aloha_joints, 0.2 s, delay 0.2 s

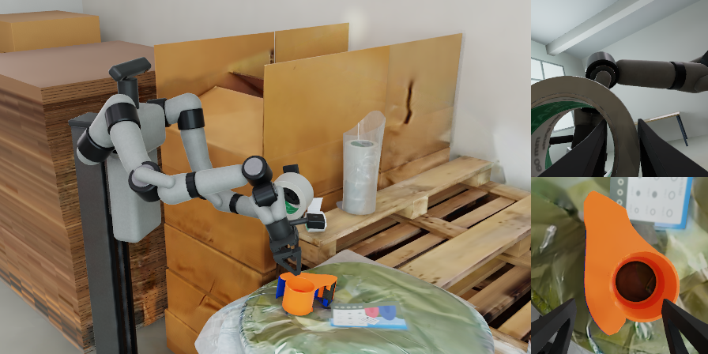R joints -47 29 -17 -78 4 79 -49, 602 -274 145, 34 18 -92, 37 -93 -4, 68. L joints -8 -11 -11 -77 31 -20 -90, 493 -96 259, -17 -78 61, -97 2 -25, 25. Camera 1008 -1587 874, -32 88 -34, 94 35 0
[-0.143, -0.198, -0.189, -1.336, 0.547, -0.341, -1.569, 0.27, -0.813, 0.503, -0.302, -1.361, 0.061, 1.385, -0.857, 0.75]

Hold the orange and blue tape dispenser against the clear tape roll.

[-0.143, -0.198, -0.189, -1.337, 0.547, -0.342, -1.569, 0.00, -0.836, 0.452, -0.317, -1.279, 0.065, 1.354, -0.828, 0.75]
